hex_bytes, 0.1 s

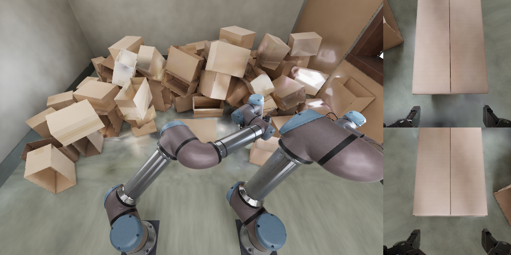R 686 835 540, -20 98 8, 35 0 94, 87. L 393 839 649, 19 98 -8, -36 0 -93, 88. Camera 1046, -2 75 66, 100 3 0

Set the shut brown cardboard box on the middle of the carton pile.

7FD8068358008008000157F87FE8398028017F7000
